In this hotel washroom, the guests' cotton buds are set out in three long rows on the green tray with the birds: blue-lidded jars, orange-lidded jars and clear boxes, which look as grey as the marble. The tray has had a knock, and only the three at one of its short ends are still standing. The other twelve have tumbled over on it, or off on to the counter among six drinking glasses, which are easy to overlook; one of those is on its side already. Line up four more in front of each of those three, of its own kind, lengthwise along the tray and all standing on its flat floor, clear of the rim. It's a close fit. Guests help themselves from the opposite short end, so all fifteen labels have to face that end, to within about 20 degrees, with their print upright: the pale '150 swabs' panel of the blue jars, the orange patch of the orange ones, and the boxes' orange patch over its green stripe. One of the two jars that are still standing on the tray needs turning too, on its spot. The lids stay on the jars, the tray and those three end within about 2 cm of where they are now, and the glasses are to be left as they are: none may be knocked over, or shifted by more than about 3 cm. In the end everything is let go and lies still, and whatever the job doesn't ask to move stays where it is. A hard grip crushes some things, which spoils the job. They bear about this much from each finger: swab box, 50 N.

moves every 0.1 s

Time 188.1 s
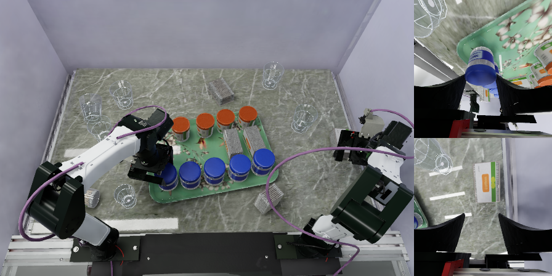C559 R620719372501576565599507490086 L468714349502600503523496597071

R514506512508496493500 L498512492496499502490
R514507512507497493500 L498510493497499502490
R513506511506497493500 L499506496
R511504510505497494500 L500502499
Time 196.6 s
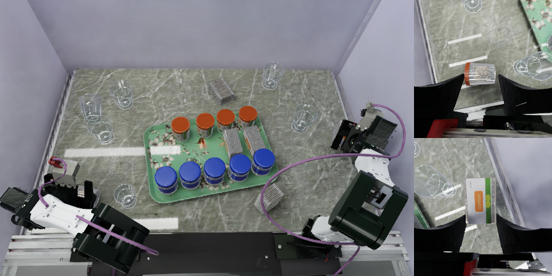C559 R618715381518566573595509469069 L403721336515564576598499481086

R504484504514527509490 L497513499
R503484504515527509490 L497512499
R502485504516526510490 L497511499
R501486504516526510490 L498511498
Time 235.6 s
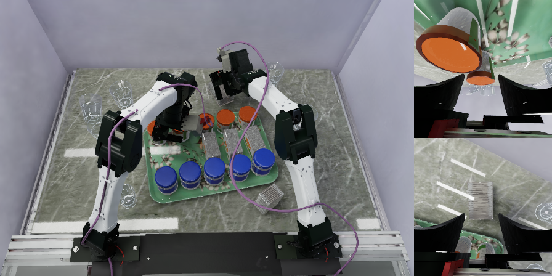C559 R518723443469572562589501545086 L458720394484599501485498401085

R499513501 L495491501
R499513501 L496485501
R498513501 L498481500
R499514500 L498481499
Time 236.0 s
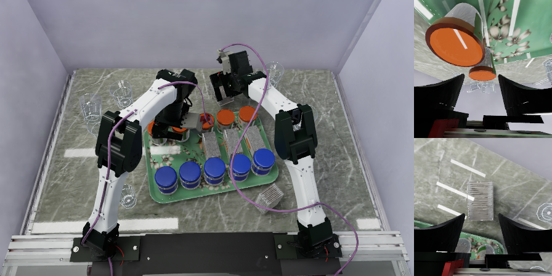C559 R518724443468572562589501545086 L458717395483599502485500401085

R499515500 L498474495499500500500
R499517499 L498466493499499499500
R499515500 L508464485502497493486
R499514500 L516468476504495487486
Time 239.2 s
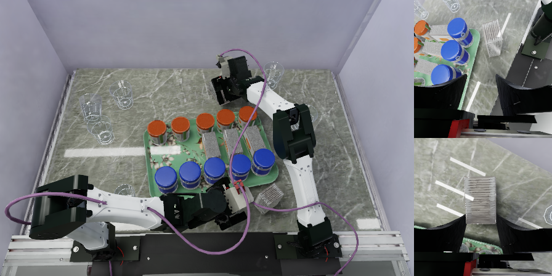C559 R518730443468572561589500546068 L524713327576546546543518412072

R500498500 L540482499506491462500
L536478500506492463500
L526472502504494469500
R500498500 L522472502504494471500
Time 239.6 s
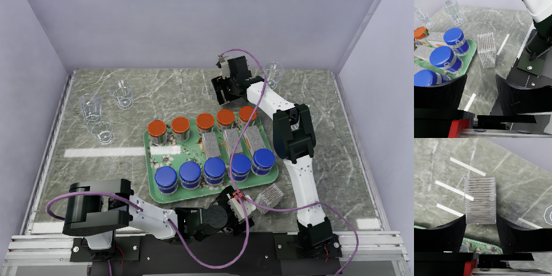C559 R518730443468572561589500546068 L532716326581528552551513415072

L517475501503495474500
L515480500503496478500
L511485499502498482500
L510482499502499483500
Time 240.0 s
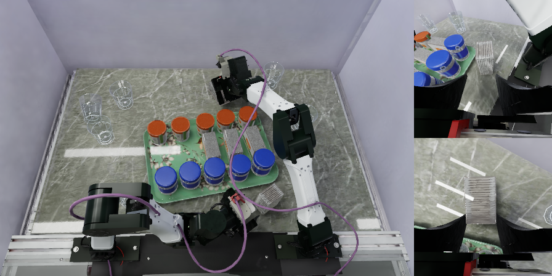C559 R518730443468572561589500546068 L536716327582516555555508417072

L510481498502499483500
L510484497502500484500
L509487496502501486500
L508487496501501487500
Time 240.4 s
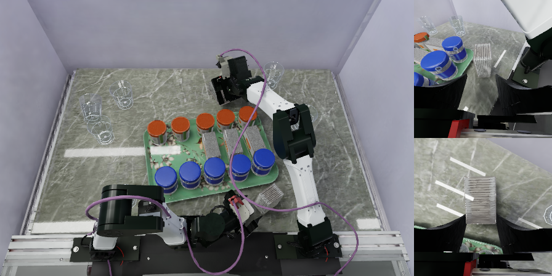C559 R518730443468572561589500546068 L538717326582510556555505417072

L506484497501501488500
L505482497501501489500
L504482498501501490500
L503483498501501492500
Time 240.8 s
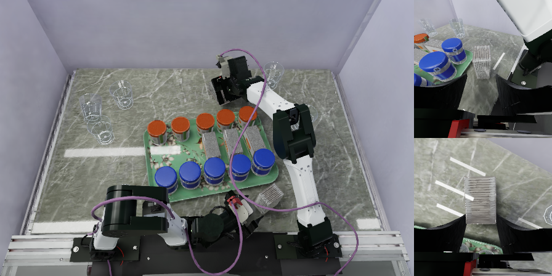C559 R518730443468572561589500546068 L539716326583507556556503417072

L503486498501501493500
L502487498501501494500
L502488498501501494500
L501491498501500495500
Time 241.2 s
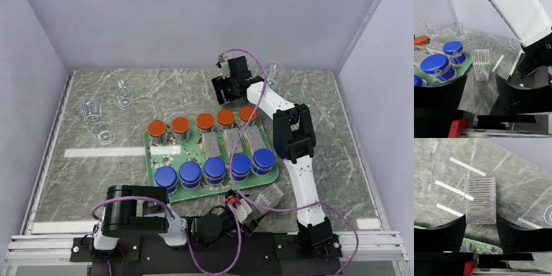C559 R518730443468572562589500546068 L540714326583503555555500417072

L500494498
hold
hold
L498503502
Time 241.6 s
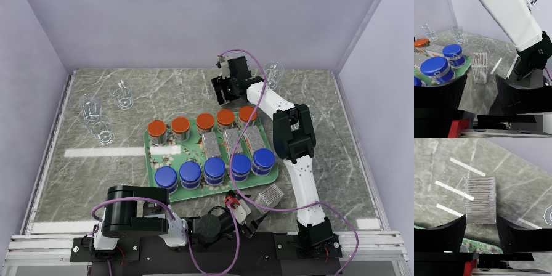C559 R518730443468572562589500546068 L540712325584500555555499416072

L498504502
L499504502
L499503501
L500502501
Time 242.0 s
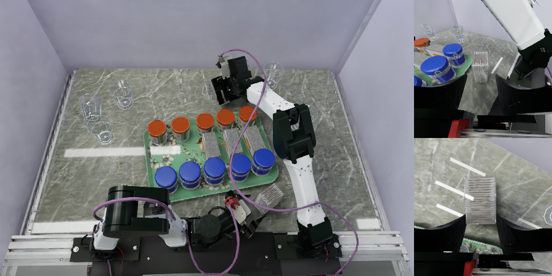C559 R518730443468572562589500546068 L540713325583500555555500417072

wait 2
R500484501501500501490 L504504505
R499469502 L508508509
R499463503502500501490 L510509510500501500500
R503451500501500506490 L513504510
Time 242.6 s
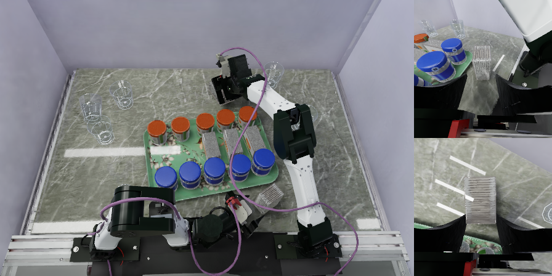C559 R518728442469573561589500546068 L540718327583504556556502417072

R509442498500499510490 L515497507500502496500
R512443495499499512490 L516493504500502495500
R520445492496499515490 L515494503500502495500
R522451488494498517490 L514495504500502496500
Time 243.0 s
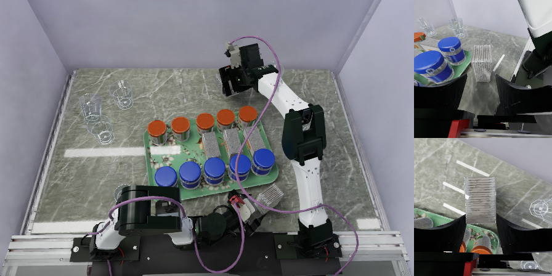C559 R523714441462571559588509547068 L542720329583504556556502417072

R521458484491496518490 L513496505500502496500
R521462479489495519490 L513495505500502496500
R519464475488494519490 L513495505500502495500
R515466476489494518490 L512494503500502495500
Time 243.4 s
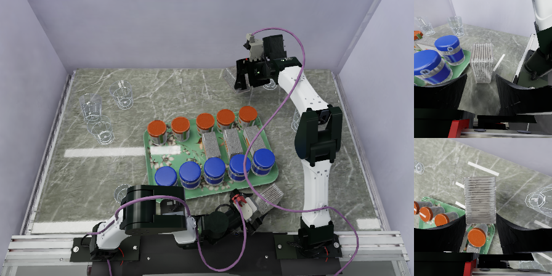C559 R533705436450569552585525547068 L544722330583505556556502417072

R514466474489493518490 L512494504500501495500
R514466473490492518490 L511494504500501495500
R515473467488492518490 L512494505500501495500
R518480462487492517490 L511494506500501495500
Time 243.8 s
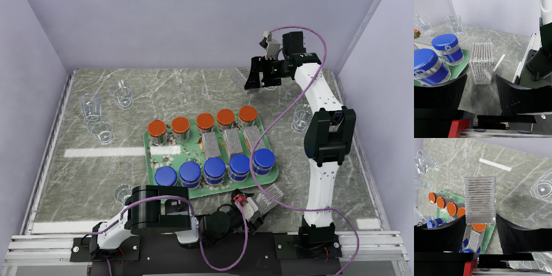C559 R539700431441567544579540546068 L545724331583504556556502417072

R519483458486491517490 L511494505500501496500
R519488454485490517490 L512494503500501496500
R518494452484490518490 L512493502500501496500
R515498454484491517490 L512494501500501496500
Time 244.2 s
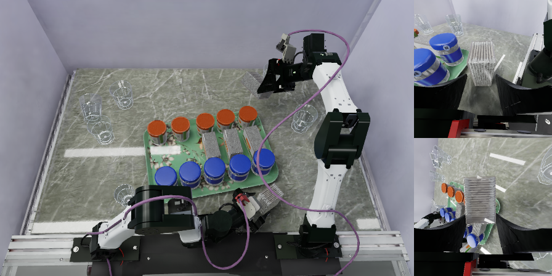C559 R549696420430563534571556544068 L546725332582504556556502417072

R510498459486492516490 L510495501500501496500
R505495466489493514490 L510494501500501496500
R502493469491493514490 L509494501500501496500
R499493476493494512490 L509491501500501495500
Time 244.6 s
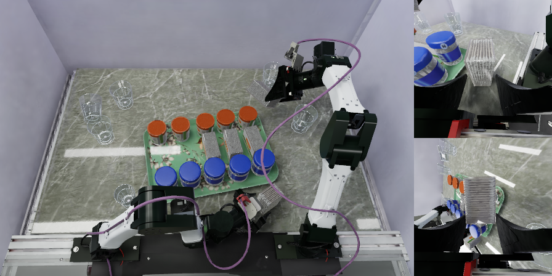C559 R554697414424560526565564541068 L547727332582505556556502417072

R499492478493495511490 L508490500500501495500
R499493480493496510490 L508490500500501495500
R498493481493497510490 L508490500500501496500
R499494482493498510490 L507490500500501496500
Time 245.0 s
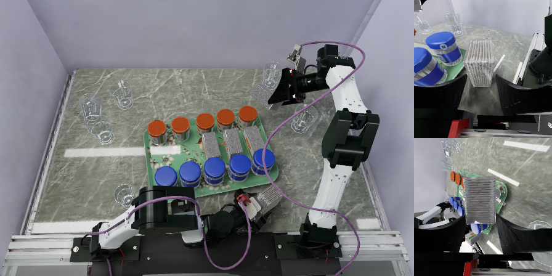C559 R556696410421557522561568541068 L548726332582503556556501417072

R499494483493498510490 L506491500500501496500
R499493483494498510490 L504494500
R499492486495498510490 L502497500500501499460
R500494487496498510490 L501499500500500500460
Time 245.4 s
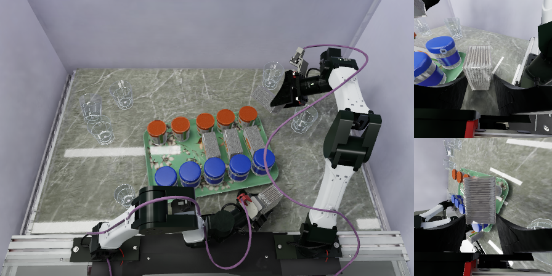C559 R557696408420556521559570540068 L549724332583501556556500417053

R498494489496498509490 L500501500500500500460
R496494490496498508490 L500501500500500500460
R494494491496499508490 L500501500500500500460
R494494492495499508490 L500501500500500500460
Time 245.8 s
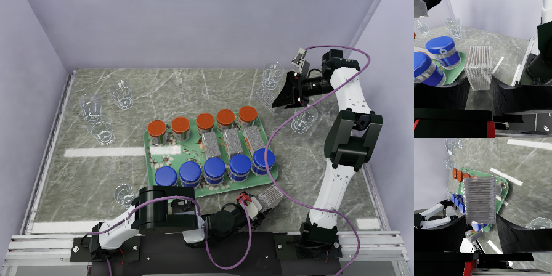C559 R558697407419555520558571541068 L549724332583501556556500417046

R494494492495499508490
R494492494496499507490
R495493495497499507490
R497495497498500505490
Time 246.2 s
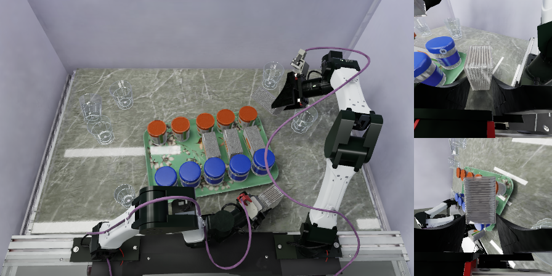C559 R557695405416552518554574539068 L549724332583501556556500417046

R498497500499500503490
hold
hold
R501502502
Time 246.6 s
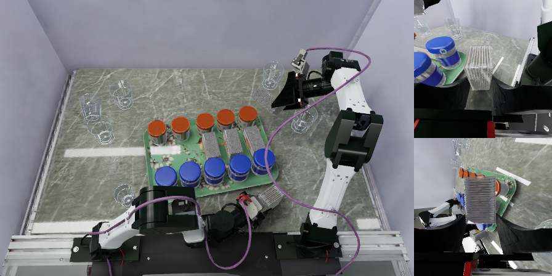C559 R556694404415550518553576538068 L549724332583501556556500417046

R501502502
R501503502
R501503502
R501503501
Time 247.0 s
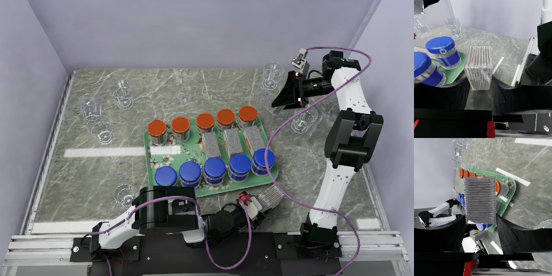C559 R556694405415550518553576539068 L549724332583501556556500417046

R501504501
R501504501
R501504501
R500504501
R500503501
R500502500
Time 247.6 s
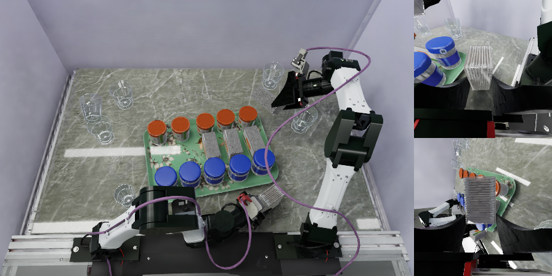C559 R556694405415550518553576539068 L549724332583501556556500417046

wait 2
R507504498505499495490 L498492500500500502490
R515507496510499490490 L496483500
R523509488515498485490 L489473503495496504490
R528507481519497481490 L481463506490493505490
R529498479523496480490 L476452509485490503490
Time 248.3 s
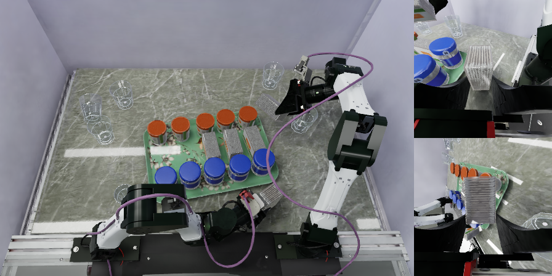C559 R561700402419555519557570542069 L548722332583507556556501417046

R527493482525495480490 L474447511483488501490
R524494485523495482490 L475457511483488502490
R524500485521495483490 L470469510482488505490
R525504485520495483490 L467473510481488506490
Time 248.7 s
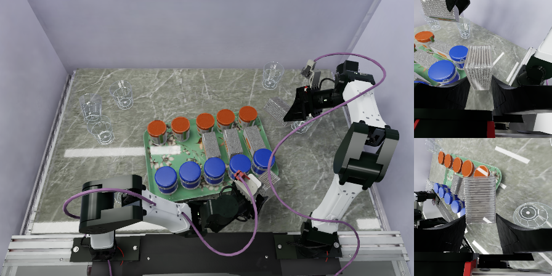C559 R568698396427562529565550558069 L542705334577517562564488424046

R524504485518496484490 L466474510482489505490
R526502484520495482490 L462469509481489505490
R527500484522495480490 L460467508479490505490
R522500487519496483490 L467476504483493504490
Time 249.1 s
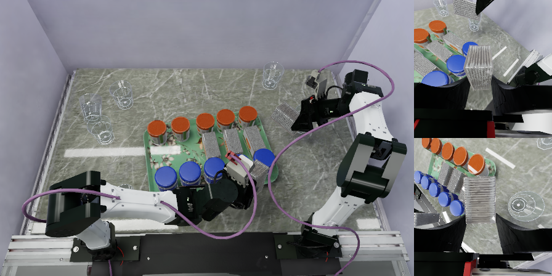C559 R574700391433565535567535565069 L534698337570530565571480432046

R524500486520496482490 L464479505483493505490
R527501486521495481490 L461484506482492506490
R531504482523495478490 L455485510480490508490
R533502481524495477490 L452480514481489507490
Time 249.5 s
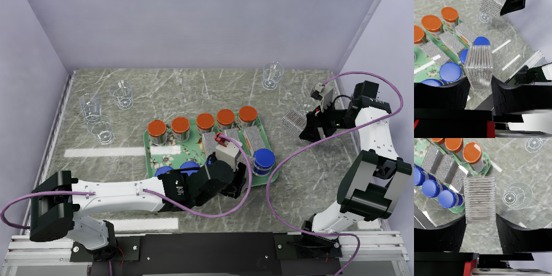C559 R581701384442567545569511572069 L522693342561547564579474444046

R533500483525495475490 L451480514480488506490
R534500486525495475490 L451484512480489507490
R533501489526495476490 L451493512478488509490
R532501491526495477490 L451499511478489510490
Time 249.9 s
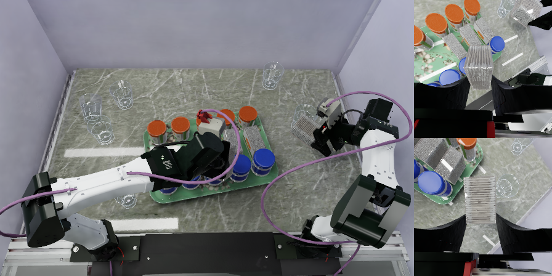C559 R589701378451566557567486573069 L511689349551561561586471458046

R532501495526495477490 L452500511478489510490
R531499499526494477490 L453502511478489510490
R531498504527494477490 L454503511477490511490
R532498506527494477490 L454504510477491512490
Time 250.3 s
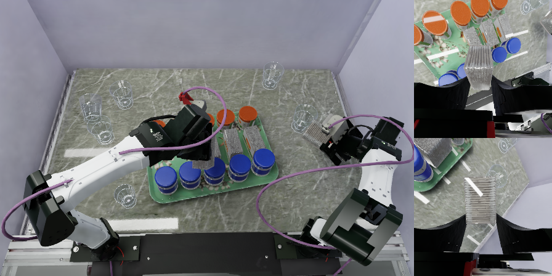C559 R600703375463561571559457568069 L496687358536577552593472478046

R532501509527494478490 L454504509477491512490
R533503512526494478490 L454504507477492512490
R533505515527494477490 L453507505476492512490
R534507516527494477490 L453508504475492512490
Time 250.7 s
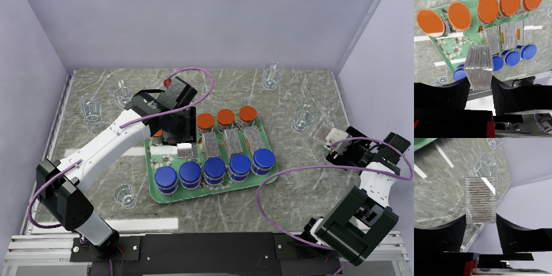C559 R608706376470552580550437559069 L485688365524588540597476494046

R533513516527494477490 L454512502475491512490
R532514515527493477490 L456514500474491512490
R525512513525493479490 L460517496473492511490
R519507510523493480490 L463517495473492511490
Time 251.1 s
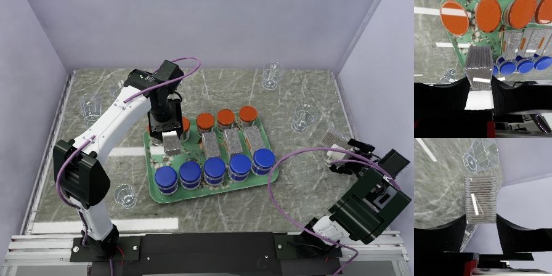C559 R619717378474540588538420547069 L472694372510598519598488514046

R510496509518495483490 L471516494476493509490
R504488507514496487490 L477514494480494508490
R501485505510497490490 L486507489486497506490
R499489503507498493490 L491499486491499504490
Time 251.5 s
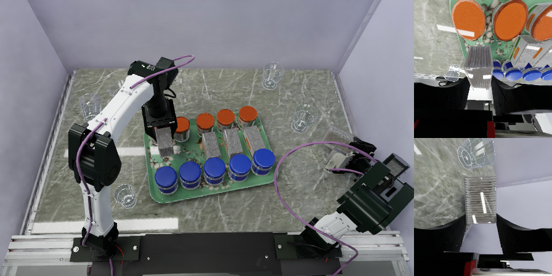C559 R621717380475532591529412539068 L466700375503600504597496522046

R498498500504498495490 L494494484494500502490
R497504499503499497490 L495492485496501502490
R497510499 L495501486497501501490
R498513499 L495509487
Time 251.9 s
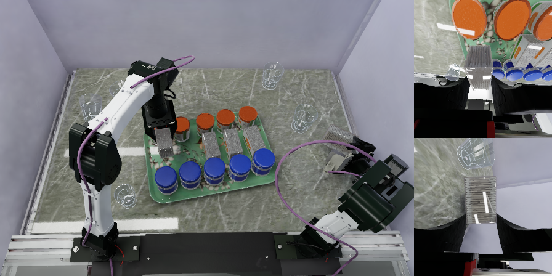C559 R621718380475531592526411537068 L466701374502600502597497522046

R499513499 L495516487
R499511499 L496516489
R499509499 L498514493
R499509499 L499514495503501499490
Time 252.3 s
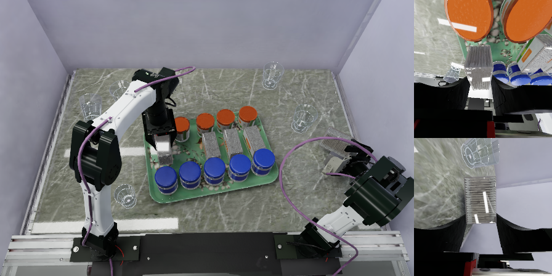C559 R621721380475531592526411537068 L465709372500600497597500522046

R498509499 L499518495503501499490
R498508499 L499518495503501499490
R498508499 L499517496503501499490
R498505499 L499509497503500499490
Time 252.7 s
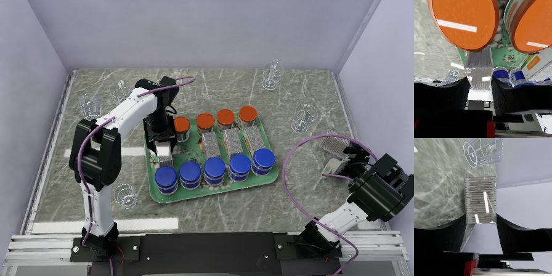C559 R621724380475530592526411537068 L465717371500600497597500522046

R498504499 L499507497
R498503498 L499505496
R498503498 L499505494
R497505498 L498504494
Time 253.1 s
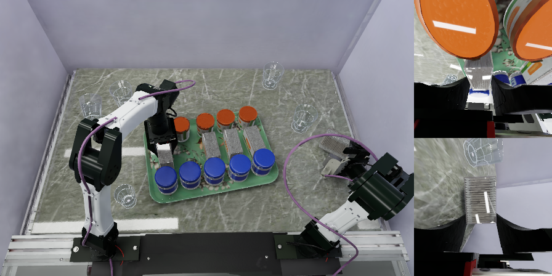C559 R621724381475530592525410536068 L465721372501600499597499522046

R497505498 L499503494
R497506498 L498504494
R497506498 L498505493499501501490
R497505498 L498506493
